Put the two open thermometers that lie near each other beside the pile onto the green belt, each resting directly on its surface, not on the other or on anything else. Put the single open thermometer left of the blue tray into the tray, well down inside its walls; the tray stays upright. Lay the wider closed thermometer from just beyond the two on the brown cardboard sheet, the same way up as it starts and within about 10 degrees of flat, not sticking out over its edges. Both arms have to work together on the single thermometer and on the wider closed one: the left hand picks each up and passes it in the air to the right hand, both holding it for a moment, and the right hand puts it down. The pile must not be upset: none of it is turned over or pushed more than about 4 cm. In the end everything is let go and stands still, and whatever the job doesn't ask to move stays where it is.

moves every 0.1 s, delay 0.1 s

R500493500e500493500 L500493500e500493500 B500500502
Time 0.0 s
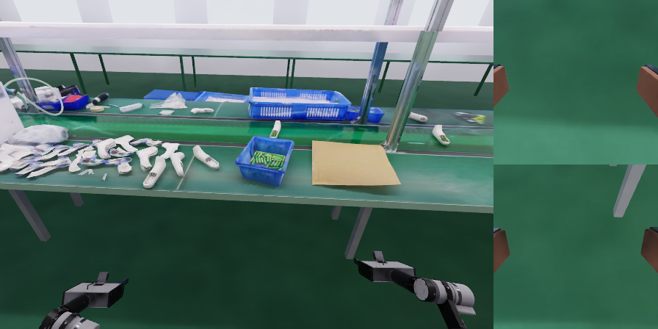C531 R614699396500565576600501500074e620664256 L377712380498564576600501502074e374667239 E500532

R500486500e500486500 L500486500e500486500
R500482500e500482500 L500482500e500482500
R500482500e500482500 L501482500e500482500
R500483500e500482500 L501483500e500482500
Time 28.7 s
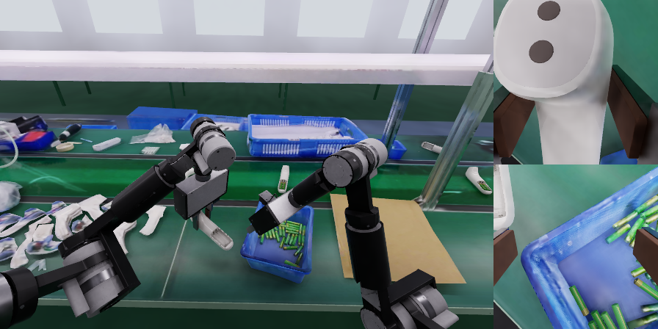C531 R500614358460583539571500571062e566624306 L470625370488599509563500577036e419599329 E500532

R456501488500491499495 Le488491507
R463500490500492500500 Le486489509
R480500495499496500500e496493503 L498499501
R496500498e504496505
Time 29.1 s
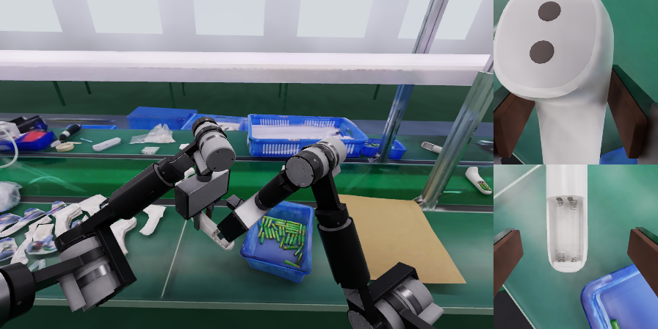C531 R488614355457583535564501577059e562621306 L469625370488599510563500577036e418598330 E500532

hold
hold
hold
hold
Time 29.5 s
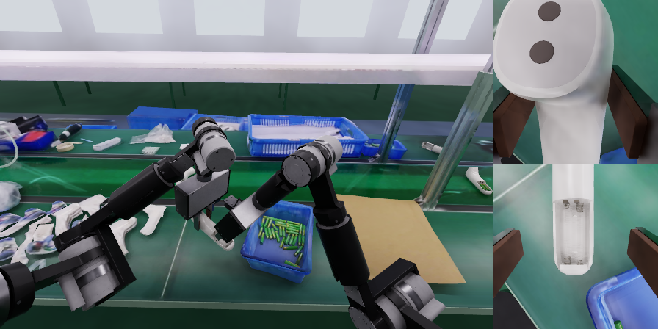C531 R488614355457583535564501577058e562621307 L470625370488599509563500577036e418598330 E500532

hold
hold
hold
R494511504
R488522509
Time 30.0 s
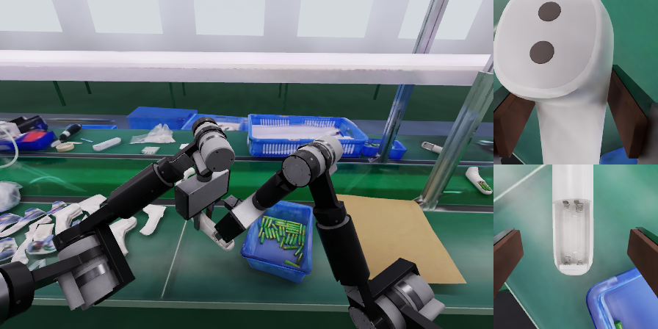C531 R486615356457583535565501576058e562622306 L470625370488599509563500577036e417597330 E500532

R489523509
R490521507e507505501
R491519506e508503503
R493516507
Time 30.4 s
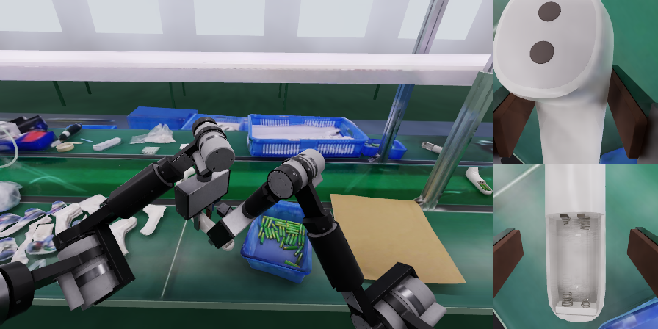C531 R482625360457583535564501576058e564624305 L470625370488599509563500577036e417597330 E500532

R496509504500500500460
R500502500500500499460
R500500500500500499482
R500500500500499500484
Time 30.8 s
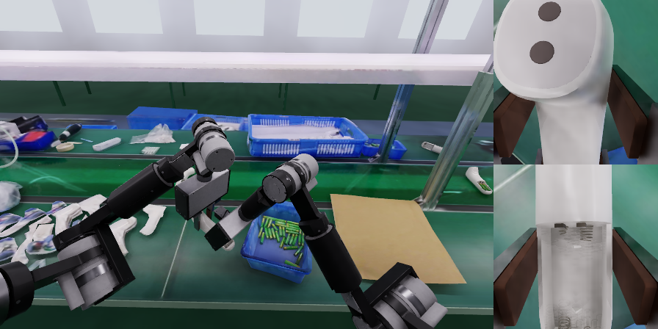C531 R481627361458584535565501576035e564625305 L470625370488599509563500577036e417597330 E500532

R500500500500499500484
R500500500500500500484
hold
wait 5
L500500500500501500525
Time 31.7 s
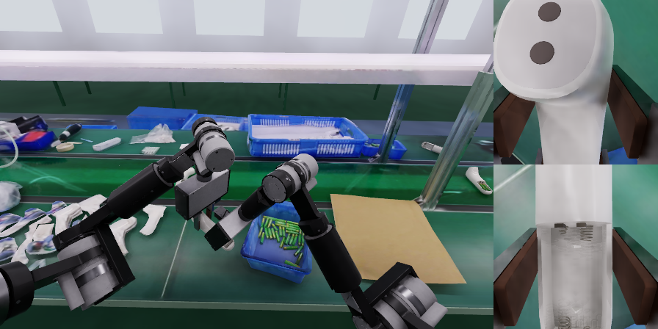C531 R481627361458584535564501577035e564625305 L470625370488599509563500578036e417597330 E500532

L500499500500501500525
L500499500500499500510
hold
hold
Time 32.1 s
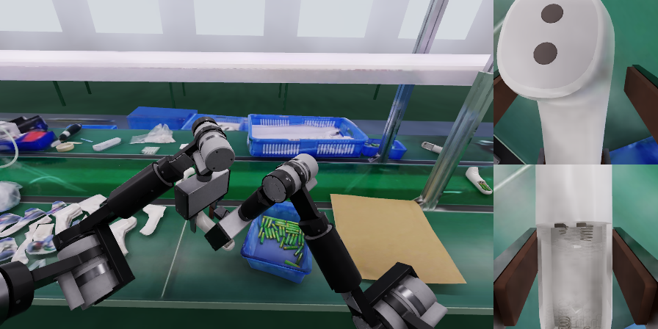C531 R481627361458584535564501576035e564625305 L470625370488599509564500577060e417596331 E500532

hold
L496484503
L492468507
L477475515502510501500
L462487522504519501500
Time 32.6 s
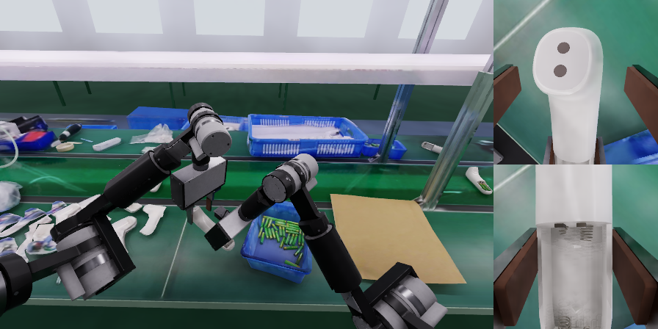C531 R481627361458584535564501576035e565624306 L465616374488599511569500572060e412593333 E500532

R511489492e509497508 L454501525505523502500
R521478485500501500490e512495511 L453512524505524503500
R533481496499514499490 L453515524504524502500
R542487505497524498490 L451514525504525502500
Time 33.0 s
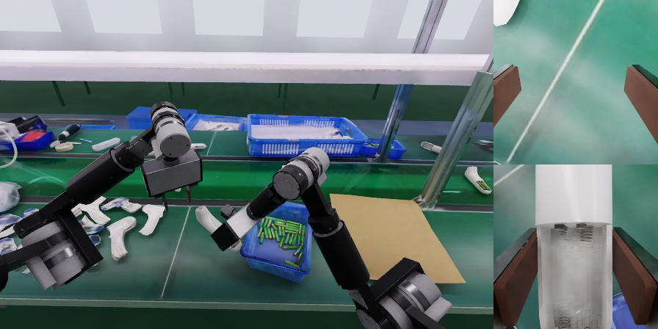C531 R490621357462585537571501570035e567623308 L445619385492597522591498542060e391594335 E500532

R542493511497528498490 L451514524504525503500e450515493
R540498515496530498490 L452515523504524503500e453516489
R540499516496530498490 L459514520503521501500
R539499516496530498490 L464511517503518501500
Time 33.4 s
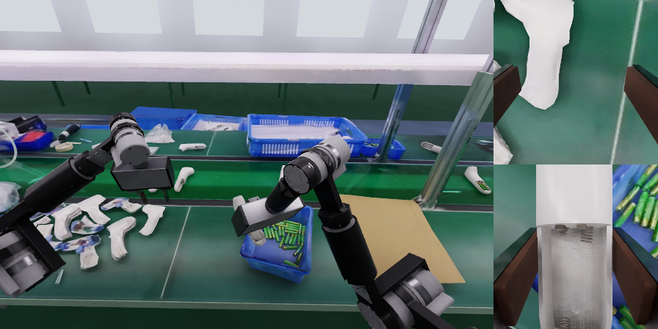C531 R508620363484588544595501532035e568621310 L426625395499595530600499505060e371599333 E500532

R539506515496530498490 L480506509502509501500
R537512515497528498490 L494501501
R523528510498517499490 Le506505500
R507542505499506500490 Le506506499
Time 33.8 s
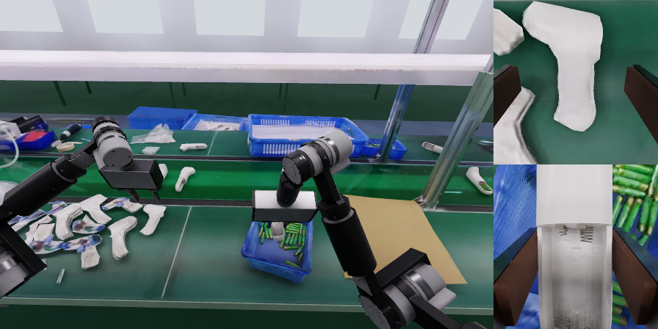C531 R522626369502590543600500495035e570622310 L421626398501595532600500497060e364600331 E500532

R503544502
R502539501
R501529500
R501522499
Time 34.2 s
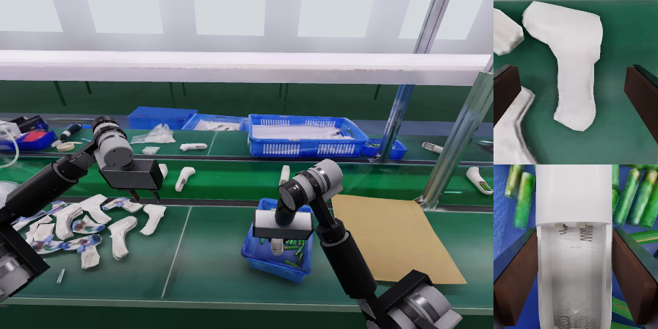C531 R523643370503591542600500493034e573631305 L421626398501595532600500497060e365601331 E500532

R501511500500500500520
R501503500500500500520e505500502
R500500500500500500507e504498503
hold
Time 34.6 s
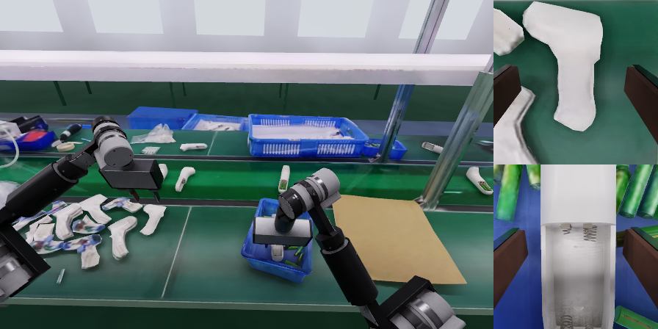C531 R523645370503591542600500493053e574633304 L421626398501595532600500497060e365601331 E500532

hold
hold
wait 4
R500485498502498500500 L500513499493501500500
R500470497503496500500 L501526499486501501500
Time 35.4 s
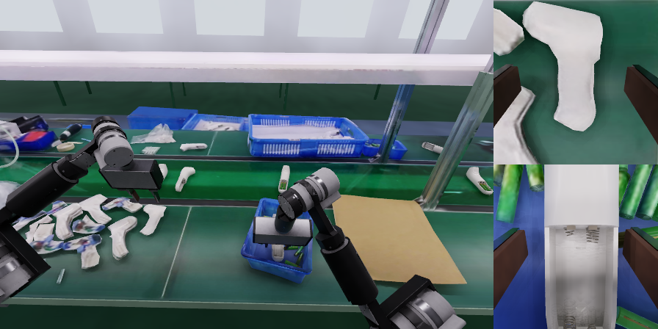C531 R523641369503590544600500495053e574630306 L421631397501597524600500496060e368600332 E500532

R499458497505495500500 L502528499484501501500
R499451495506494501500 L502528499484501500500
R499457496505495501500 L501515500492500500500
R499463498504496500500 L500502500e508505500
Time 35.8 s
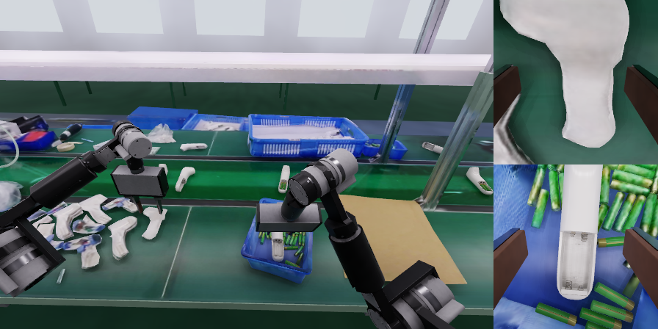C531 R524624367499587549600500501053e574625310 L422639397500600507600500495060e372599333 E500532

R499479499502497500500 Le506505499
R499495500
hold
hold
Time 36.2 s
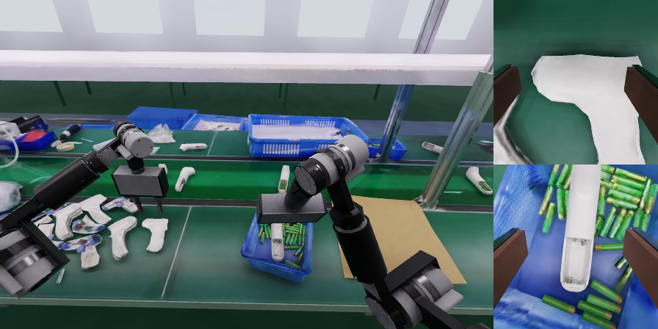C531 R523619367498586551600500504053e573622312 L421639397500600507600500495060e374600333 E500532

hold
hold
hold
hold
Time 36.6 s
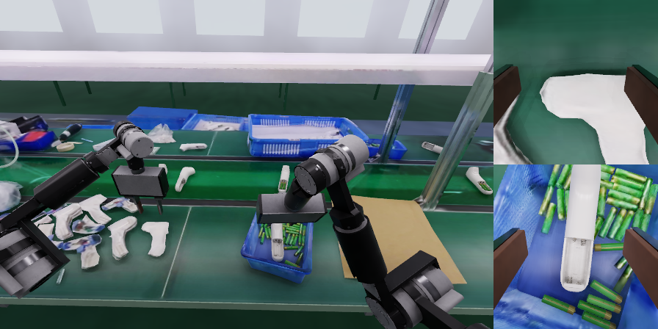C531 R523619367498586551600500504053e573622312 L421639397500600507600500495060e374599333 E500532

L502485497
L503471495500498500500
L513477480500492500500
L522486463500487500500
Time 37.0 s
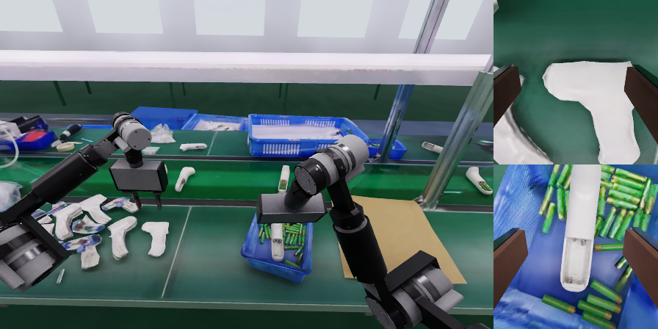C531 R523619367498586551600500504053e573622312 L425630390499600507600501505060e377601333 E500532

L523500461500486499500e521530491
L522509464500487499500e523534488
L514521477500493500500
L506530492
